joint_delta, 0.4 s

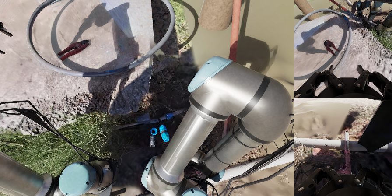R joints 65 -46 157 -185 -112 -53, 177 -267 35, -39 -23 -89, -52 86 0, 82. L joints 131 -62 49 -72 -110 -48, 471 681 561, 14 -32 -94, -99 -2 -14, 88. Camera 100 -105 1033, 39 18 -90, 20 -97 -11

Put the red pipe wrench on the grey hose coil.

R501535493472500499499
